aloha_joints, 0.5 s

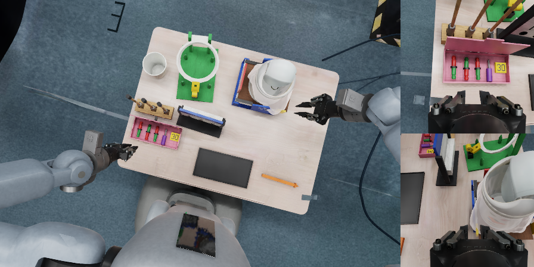R joints 53 45 -124 83 62 7 -46, 473 -246 213, -3 47 -88, 100 -2 -4, 21. L joints 68 8 22 -132 -106 6 -22, 209 271 127, 26 -25 -93, 0 -97 26, 26. Camera 273 36 1138, 4 1 -100, 26 -97 0
[1.182, 0.147, 0.386, -2.312, -1.851, 0.101, -0.387, 0.25, 0.930, 0.784, -2.169, 1.444, 1.084, 0.128, -0.808, 0.21]

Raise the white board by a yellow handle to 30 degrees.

[1.182, 0.147, 0.386, -2.312, -1.851, 0.101, -0.387, 0.25, 0.613, 0.748, -2.074, 1.133, 1.192, 0.533, -0.910, 0.21]
